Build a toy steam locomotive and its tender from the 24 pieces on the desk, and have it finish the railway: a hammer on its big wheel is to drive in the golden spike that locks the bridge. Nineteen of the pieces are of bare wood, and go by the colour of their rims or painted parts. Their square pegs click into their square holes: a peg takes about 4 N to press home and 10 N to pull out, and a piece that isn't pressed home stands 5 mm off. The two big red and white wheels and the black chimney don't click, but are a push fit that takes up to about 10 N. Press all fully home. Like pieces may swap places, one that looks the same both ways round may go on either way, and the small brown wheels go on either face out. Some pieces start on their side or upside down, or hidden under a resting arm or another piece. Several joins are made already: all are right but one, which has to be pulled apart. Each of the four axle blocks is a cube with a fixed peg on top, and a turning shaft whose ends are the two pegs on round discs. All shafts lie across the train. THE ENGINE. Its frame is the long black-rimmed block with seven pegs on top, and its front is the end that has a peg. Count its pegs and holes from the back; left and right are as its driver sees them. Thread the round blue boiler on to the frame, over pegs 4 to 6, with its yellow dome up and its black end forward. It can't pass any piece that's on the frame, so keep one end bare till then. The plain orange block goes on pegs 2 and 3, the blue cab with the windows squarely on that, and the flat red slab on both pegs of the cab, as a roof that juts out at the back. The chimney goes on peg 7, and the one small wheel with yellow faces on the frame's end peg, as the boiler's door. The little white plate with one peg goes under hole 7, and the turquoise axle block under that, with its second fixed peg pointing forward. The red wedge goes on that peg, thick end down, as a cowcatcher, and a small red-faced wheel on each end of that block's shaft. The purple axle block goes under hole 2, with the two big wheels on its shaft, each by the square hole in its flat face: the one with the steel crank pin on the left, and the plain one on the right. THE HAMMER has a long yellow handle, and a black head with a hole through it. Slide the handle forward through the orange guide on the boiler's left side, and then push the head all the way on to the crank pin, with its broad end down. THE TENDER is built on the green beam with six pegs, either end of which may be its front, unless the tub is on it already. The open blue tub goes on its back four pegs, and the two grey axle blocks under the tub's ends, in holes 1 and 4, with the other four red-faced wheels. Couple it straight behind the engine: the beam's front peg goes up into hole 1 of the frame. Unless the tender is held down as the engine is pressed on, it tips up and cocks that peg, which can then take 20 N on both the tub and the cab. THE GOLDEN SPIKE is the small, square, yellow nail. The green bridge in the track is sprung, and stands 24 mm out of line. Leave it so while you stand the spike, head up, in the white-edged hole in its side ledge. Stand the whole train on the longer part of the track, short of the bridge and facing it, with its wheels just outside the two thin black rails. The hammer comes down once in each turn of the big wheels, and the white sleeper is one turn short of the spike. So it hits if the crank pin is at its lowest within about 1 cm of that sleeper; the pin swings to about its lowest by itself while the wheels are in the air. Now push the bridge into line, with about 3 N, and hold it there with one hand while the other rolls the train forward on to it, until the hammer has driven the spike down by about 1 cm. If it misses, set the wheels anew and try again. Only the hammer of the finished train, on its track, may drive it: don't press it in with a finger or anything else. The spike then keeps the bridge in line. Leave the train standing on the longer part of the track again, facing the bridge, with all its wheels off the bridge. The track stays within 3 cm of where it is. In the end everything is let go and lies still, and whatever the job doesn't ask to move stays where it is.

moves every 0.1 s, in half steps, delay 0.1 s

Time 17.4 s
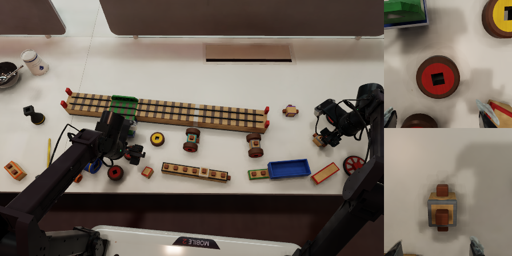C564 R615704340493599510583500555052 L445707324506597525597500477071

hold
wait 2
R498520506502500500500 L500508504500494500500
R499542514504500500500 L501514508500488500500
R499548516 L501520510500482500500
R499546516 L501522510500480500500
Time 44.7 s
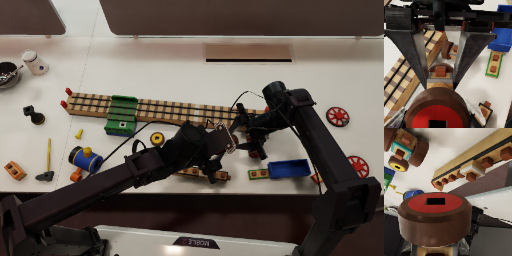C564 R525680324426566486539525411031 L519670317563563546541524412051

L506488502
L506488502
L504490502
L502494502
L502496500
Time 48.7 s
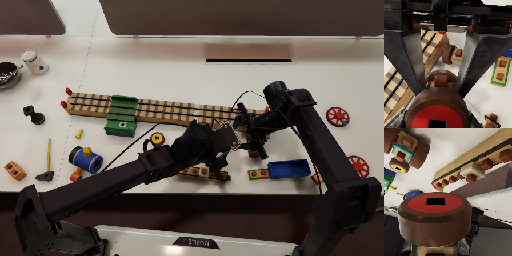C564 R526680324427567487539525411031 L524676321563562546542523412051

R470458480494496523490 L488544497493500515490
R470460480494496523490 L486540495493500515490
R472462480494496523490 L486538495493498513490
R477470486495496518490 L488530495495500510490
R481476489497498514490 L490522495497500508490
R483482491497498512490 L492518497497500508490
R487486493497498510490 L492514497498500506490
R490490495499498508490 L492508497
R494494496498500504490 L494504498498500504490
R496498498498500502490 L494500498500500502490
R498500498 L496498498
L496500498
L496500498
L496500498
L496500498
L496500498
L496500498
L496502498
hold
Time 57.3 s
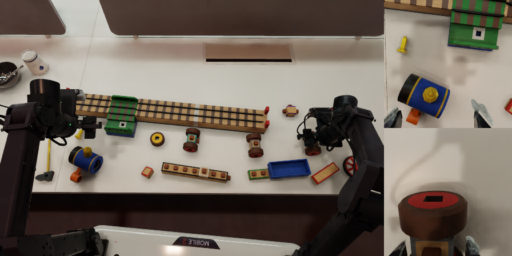C564 R606714338499599514600501500047 L420674331499594534600501500063

hold
hold
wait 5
R500480496500500500525
R500458494500500500525
R499438492500502500514
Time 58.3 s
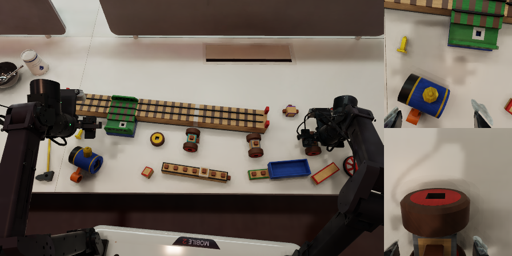C564 R605711337499599513600502500070 L420674331499594534600501500063

R501432492
R495442484500512500500
R489450481498522500500
R484462479496532498500
R482472477496540498500
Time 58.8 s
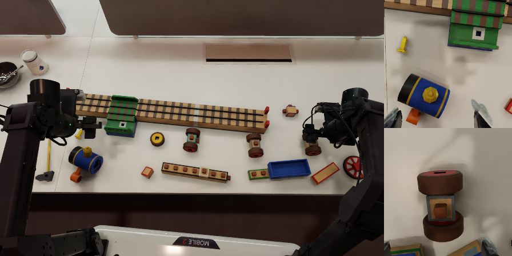C564 R604700334500599512600501492071 L420674331499594534600501500063

R482482477496544498500
R484490477496546496500
R484496479496546496500
R484498479498546496500
R486498479500546494500
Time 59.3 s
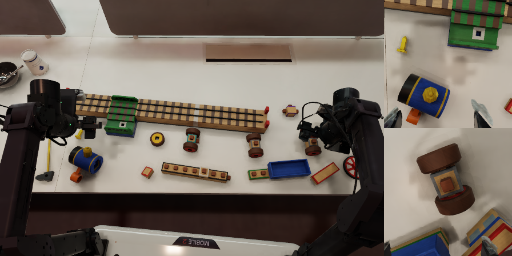C564 R599697329504600508592499461071 L420674331499594534600501500063

R489500481500546494500
R489502483502546494500
R489502481502546494500
R489502483503546492500
R491502483503546492500
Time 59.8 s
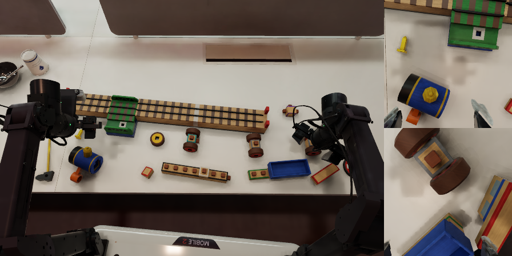C564 R595698324510599504572496431071 L420674331499594534600501500063

R493502482505546492500
R495502482505546492500
R495502482507546489500
R495502482507546489500
R495500482507544489500
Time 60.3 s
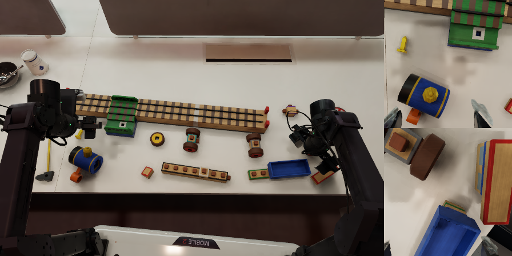C564 R592699320516599502549494413071 L420674331499594534600501500063

R497500484507542489500
R501498490507530491500
R503498490507528491500
R503496490507528491500
R501498490505526492500
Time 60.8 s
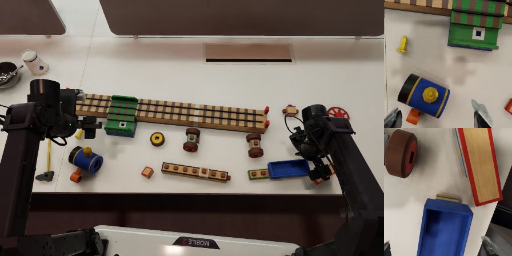C564 R590700316521598502523497403071 L420674331499594534600501500063

R501496490505524492500
R503496488505524492500
R505496492504516494500
R508496495502508494500
R508496497502504496500
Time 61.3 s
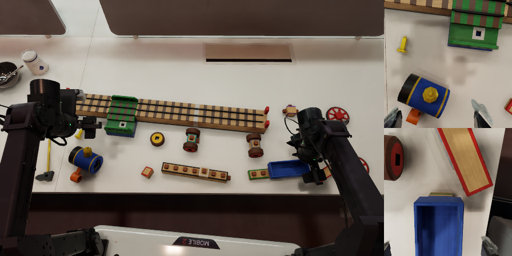C564 R589699314523597502511500401071 L420674331499594534600501500063

R508498497
R506498500
R506498502
R506498502
R504498500
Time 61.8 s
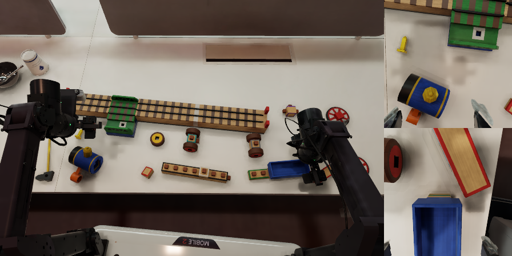C564 R589699314524597502510500400071 L420674331499594534600501500063

hold
hold
hold
R506520504
R510538503
R508536503
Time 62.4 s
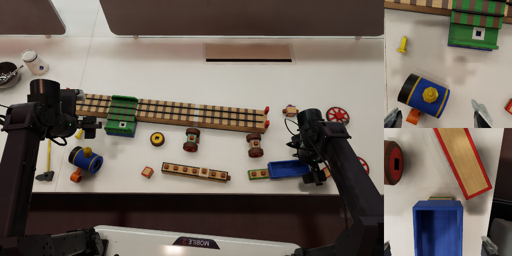C564 R590701314525597503509500400071 L420674331499594534600501500063

R508532503
R506528504
R506530502
R504520502
R504518502
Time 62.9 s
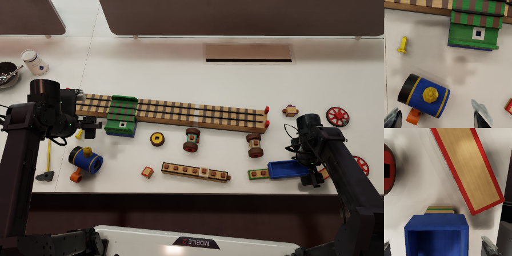C564 R592707314525597503508501400071 L420674331499594534600501500063

R504518500
R504520498
R502520500
R502520500
R502516500
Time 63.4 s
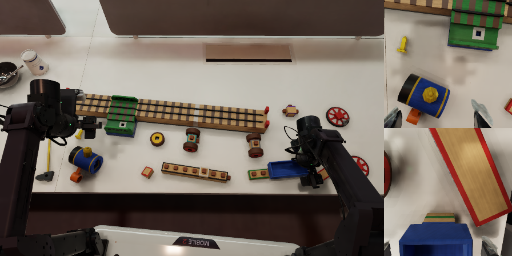C564 R593711315525597503509501400071 L420674331499594534600501500063

R502510500
R500506498
R500504498
R500506498
R498504498
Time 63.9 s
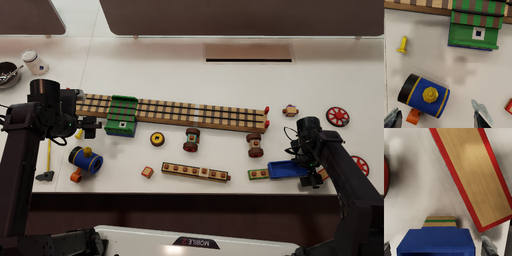C564 R593712315525597503509501400071 L420674331499594534600501500063

R498504498
hold
R498502498498500500460
R498500500500500500460
R498500500500500500460
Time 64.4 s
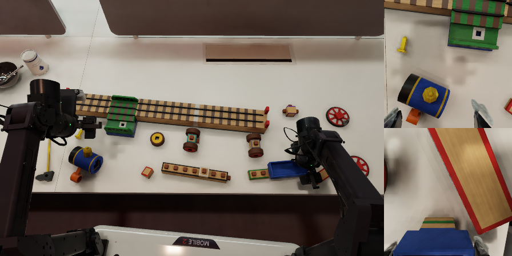C564 R593712315525597502509500400055 L420674331499594534600501500063

R500500500500500500460
R500500500500500500460
R500498500500500500460
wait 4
R500478500
R500458500
